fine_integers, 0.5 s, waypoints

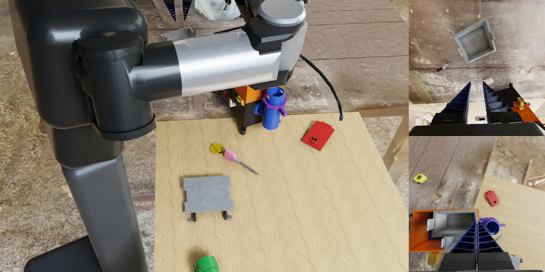R 484 -14 262, 50 -3 -86, -6 -100 0, 4. L 397 437 169, 1 -7 -100, 92 -39 4, 30. Camera -108 -718 895, 32 61 -73, 89 -46 0
48396,-1443,26192,30198,-859,8173,390,39688,43679,16896,25639,17028,-376,3019

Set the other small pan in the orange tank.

48584,-1680,26176,30144,-1024,8192,0,37747,48018,13534,23574,20384,-220,2904
